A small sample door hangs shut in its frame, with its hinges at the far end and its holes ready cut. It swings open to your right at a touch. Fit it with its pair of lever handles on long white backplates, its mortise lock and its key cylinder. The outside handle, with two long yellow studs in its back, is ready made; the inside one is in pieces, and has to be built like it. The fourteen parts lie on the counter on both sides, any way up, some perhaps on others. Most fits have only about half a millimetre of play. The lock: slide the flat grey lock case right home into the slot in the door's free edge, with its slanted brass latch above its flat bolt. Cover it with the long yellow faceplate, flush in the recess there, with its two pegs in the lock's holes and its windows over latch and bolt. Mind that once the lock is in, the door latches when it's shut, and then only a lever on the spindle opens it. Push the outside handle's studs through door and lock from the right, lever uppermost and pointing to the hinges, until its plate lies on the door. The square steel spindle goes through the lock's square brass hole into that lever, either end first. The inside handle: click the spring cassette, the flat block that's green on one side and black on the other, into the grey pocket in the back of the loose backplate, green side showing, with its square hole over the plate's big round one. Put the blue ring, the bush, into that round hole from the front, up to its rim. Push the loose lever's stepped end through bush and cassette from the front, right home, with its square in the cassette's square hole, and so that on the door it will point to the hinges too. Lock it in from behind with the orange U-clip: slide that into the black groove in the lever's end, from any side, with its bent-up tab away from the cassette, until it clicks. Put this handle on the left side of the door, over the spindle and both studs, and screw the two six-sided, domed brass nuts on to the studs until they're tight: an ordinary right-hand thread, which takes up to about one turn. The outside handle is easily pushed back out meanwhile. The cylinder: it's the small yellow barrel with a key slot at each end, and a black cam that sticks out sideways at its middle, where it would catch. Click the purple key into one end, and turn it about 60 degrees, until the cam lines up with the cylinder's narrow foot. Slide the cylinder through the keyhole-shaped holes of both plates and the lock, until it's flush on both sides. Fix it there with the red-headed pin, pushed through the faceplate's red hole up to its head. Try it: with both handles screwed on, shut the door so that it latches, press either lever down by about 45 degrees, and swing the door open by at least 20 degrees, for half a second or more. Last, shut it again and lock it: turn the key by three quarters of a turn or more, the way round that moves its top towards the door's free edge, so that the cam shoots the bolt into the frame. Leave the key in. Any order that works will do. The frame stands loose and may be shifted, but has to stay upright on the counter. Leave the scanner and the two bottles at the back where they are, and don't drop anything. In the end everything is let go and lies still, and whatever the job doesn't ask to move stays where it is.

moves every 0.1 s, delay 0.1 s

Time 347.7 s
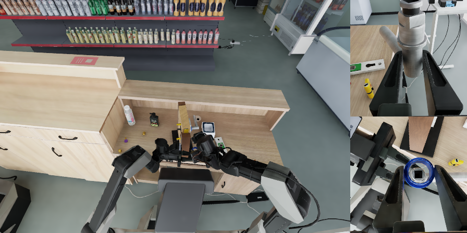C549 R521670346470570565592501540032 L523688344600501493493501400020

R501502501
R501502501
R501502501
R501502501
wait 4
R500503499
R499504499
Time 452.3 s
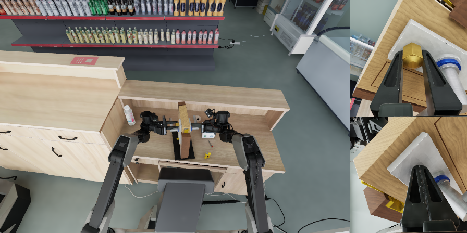C549 R520682394408520533539553576000 L502681393599500512504593464019

R494499496 L505499498552501507490
R494499496 L505499498543501506490
R494499496 L504501498533501504490
R494499496 L504501498531501504490
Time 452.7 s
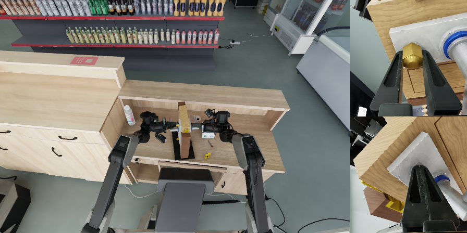C549 R520682394408520533539553576000 L502681393599500511496596529019

R494500496 L504501498532501505490
R494500496 L504501498531501505490
R494499496 L504501498531500504490
R494499496 L504501498531500504490
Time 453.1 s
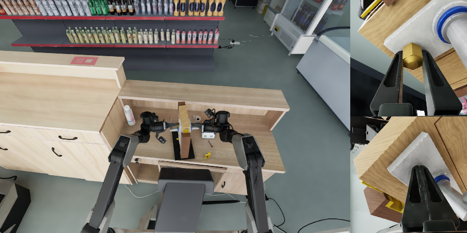C549 R520682394408520533539553576000 L502681393599501511492570571019

R494499496 L504501499532501504490
R494500496 L504501499517501502490
R494499496 L505500499504500500490
R494499496 L504501499
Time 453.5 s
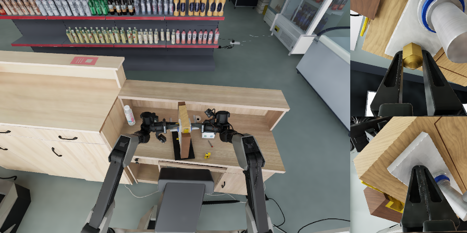C549 R520682394408520533539553576000 L502681393599500510491548587019

R494499496 L504501499
R494499496 L500500500
R494499496
R494499496
R494500496
R494500496
R494499496
R494499496
R494499496
R494499496
R494499496
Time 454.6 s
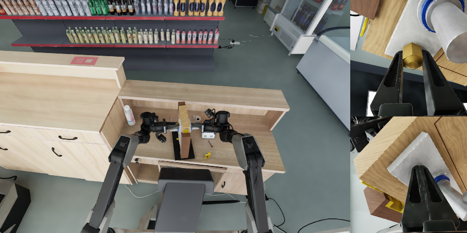C549 R520682394408520533539553576000 L502681393599500511491547588019

R494499496
R494499496
R494500496 L500500500500500500514
R494499496 L500500500500500500513
R494499496 L500501500500500500510
R494499496
R494499496
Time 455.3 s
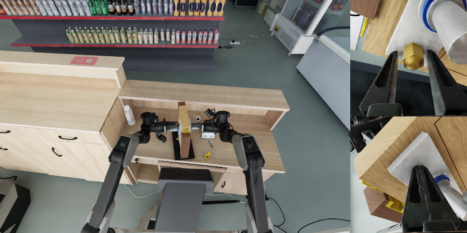C549 R520682394408520533539553576000 L503680393599500511491547588031

R494499496
R494499496 L499501500477500497500
R494499496 L499500500455500494500
R494500496 L500499500450500493500
R494499496 L500499500450500493500
R494499496 L499500500450500493500
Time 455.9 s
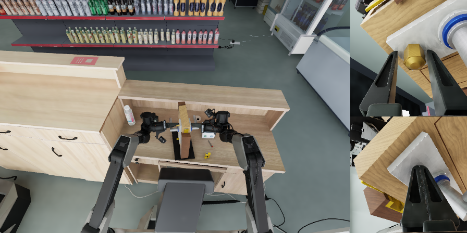C549 R520682394408520533539553576000 L503681393599500511497597524031

R494499496 L499500500450500493500
R494499496 L500499500451500493500
R495499496 L500498501451500492500
R494499496 L500499501450500492500
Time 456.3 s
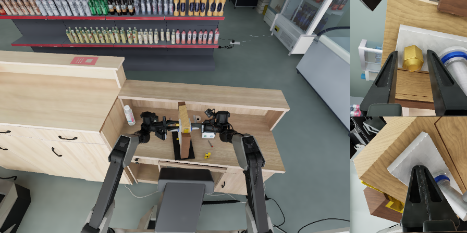C549 R520682394408520533539553576000 L503680392599500511506586449031

R494500496 L500500501451500493500
R494500496 L500501501450500493500
R494499496 L499500500450500493500
R494499496 L499501500450500493500
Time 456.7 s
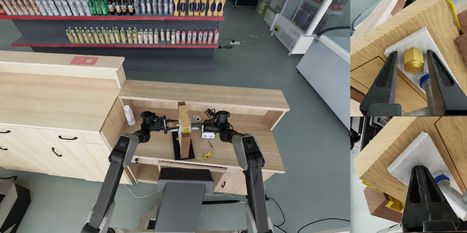C549 R520682394408520533539553576000 L503680392599500512511534407031

R494499496 L500501500450500493500
R494500496 L500501501450500493500
R494499496 L500501501450500493500
R494500496 L500501501472500496469
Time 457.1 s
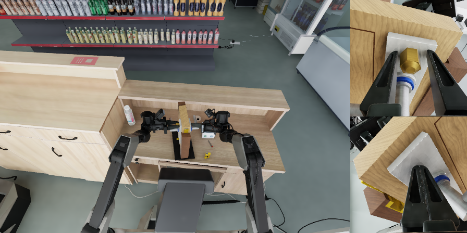C549 R520682394408520533539553576000 L503680393599501512511456411025

R494499496 L500501500494500499469
R494499496 L500500498500501500482
R494499496 L499500499500501500482
R494500496 L499499499500501500482
R494499496
R494499496
R494500496
R494499496
R494499496
R494499496
R494499496
R494500496
R494500496 L500500498514501502490
R494499496 L500500498527501504490
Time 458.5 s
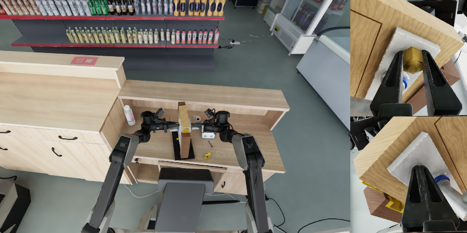C549 R520682394408520533539553576000 L503680393599501512512460409019

R494499496 L500499499532501504490
R494499496 L500500500500500500490
R494499496 L500500500500500500490
R495499496 L500500500508500501490
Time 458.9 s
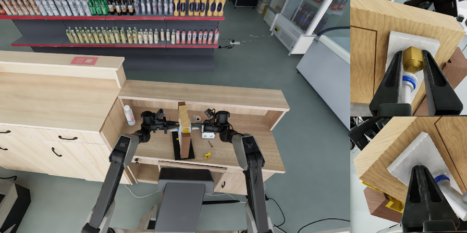C549 R520682394408520533539553576000 L503680393599501512512478403020

R494500496 L500500500506500501490
R494499496
R494499496
R494500496
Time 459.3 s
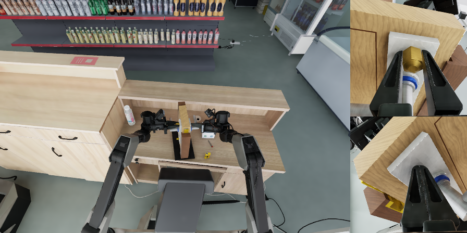C549 R520682394408520533539553576000 L503680393599501512512481403020

R509500498498500499514 L499500500501500500508
R524501499497502498506
R530500501497504497500
R530502501495509493500 L500500500501500500514
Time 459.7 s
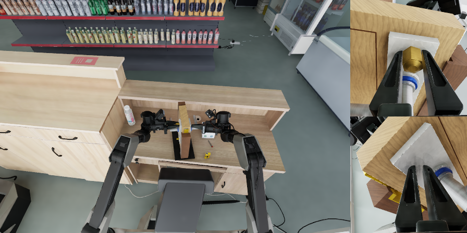C549 R523683392408523532539555574004 L503680393599501512512481402020

R527503496493512490506 L500500500500500500513
R522507492492512488510 L489499501500499500508
R519510491493510487507 L478499500
R517514492494508488507 L468503500499495501500
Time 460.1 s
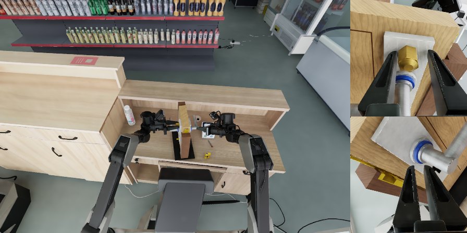C549 R531687389418541540558555560012 L501679391600500510510483402033

R515516493495507488505 L462508501497491503500
R512514495496505490500 L469509499497492503500
R513516495495506489505 L472512500495489503500
R516522495494507486505 L471518500494484504500
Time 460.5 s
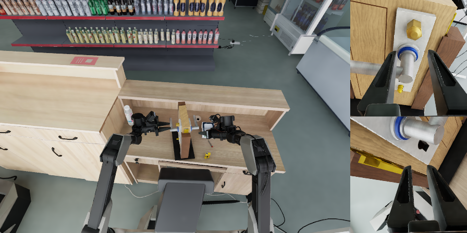C549 R535696386431558542572549550019 L487684392597506525525479406033

R516526492493507485508 L469522498492483505500
R516527492493507485506 L468522497492483506500
R516527491493507485508 L467520498493483506500
R516526492492507486505 L468520497493484505500
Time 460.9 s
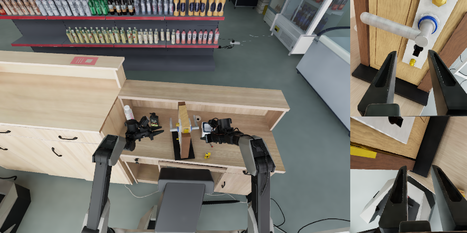C549 R540706382448575541585537539029 L474692391587517546549474417033

R515527492492507486507 L467521497492483505500
R515527494493508485505 L467522497492483505500
R515527493493507485508 L468521497493483505500
R515527492493507485506 L468521498492483505500
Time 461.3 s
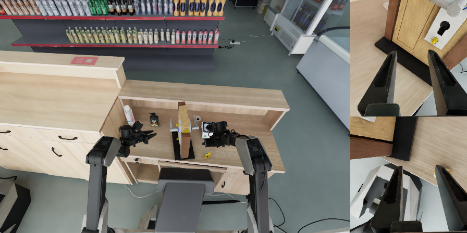C549 R544714378466587537593524529037 L463699391574527561567472431033

R515528493493508485508 L468521497492484505500
R514528492492507485505 L467520497493484505500
R515528492492507485507 L467520497493483505500
R515529492492507485506 L468521496493483505500
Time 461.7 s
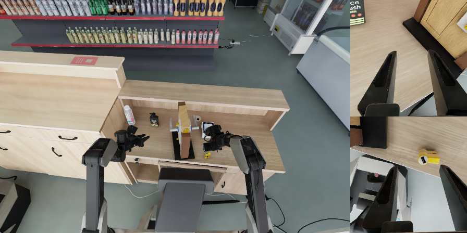C549 R549724375488595530598506518046 L451708390556539573583473451033

R510519496495504491500 L468521496493483504500
R505509500498502497500 L468523496492483504500
R506502502 L480515498495490503500
R506500503 L480516497495490503500
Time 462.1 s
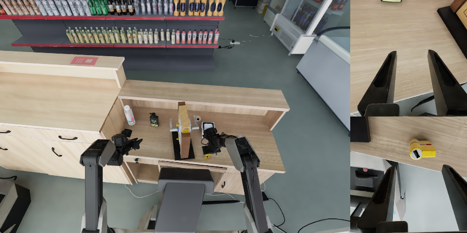C549 R550729373496597525599501515049 L440714390538548579592475470033

R506500503 L473520496493486504500
R506499503 L467524495492483505500
R505500502 L467523495492483505500
R504500501 L468522496493483505500
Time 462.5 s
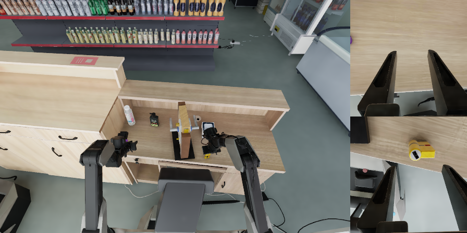C549 R550729373496597525599500515049 L427723389514557581598482496033

R503500501 L468521497493483505500
L468522496493484505500
L468521497494484505500
L480513498496490502500
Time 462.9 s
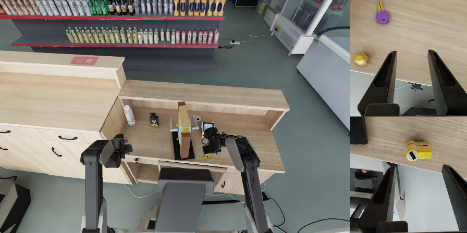C549 R551729373497597525599500514049 L415731387493565576598490518033

L483512499496491502500
L480512499496489503500
L479513499496489503500
L487508499498493502500
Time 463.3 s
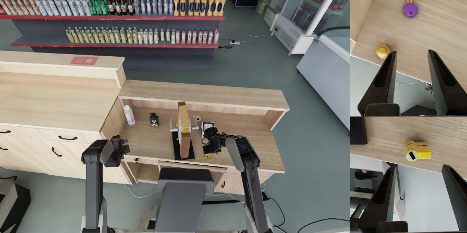C549 R551729373497597525599500514049 L408735387481568571595495530033

L490506500499495501505
L489507499498494501505
L488507499498494502500
L490506500498495502500
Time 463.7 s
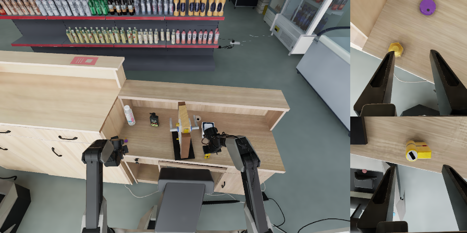C549 R551729373497597525599500514049 L405737386476569569594498535037

L491505500499495501500
L492505500499495501500
L492505499499496501500
L492505500499496501500
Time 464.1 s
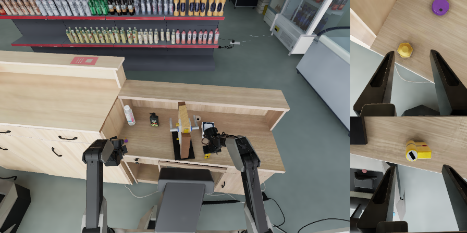C549 R551729373497597525599500514049 L402739386471569566592500540037

L493504500499496501500
L496502501
L498501501
hold
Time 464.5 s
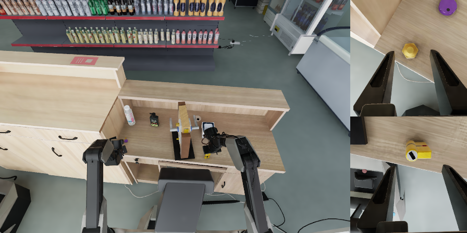C549 R551729373497597525599500514049 L401739386469570565591501542037

hold
hold
hold
hold
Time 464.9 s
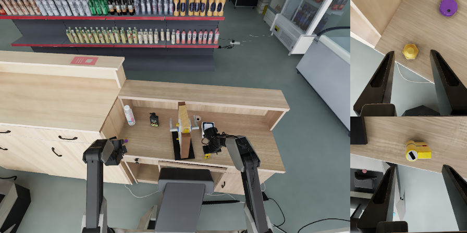C549 R551729373497597525599500514049 L401739386469570565591501542037

hold
L498506502
L497512504501498500500
L498510503
L499509503
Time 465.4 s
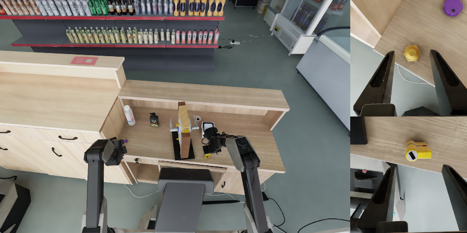C549 R551729373497597525599500514049 L400743387468570564590501544037

L499507505
L499508504
L499507502
L499505503
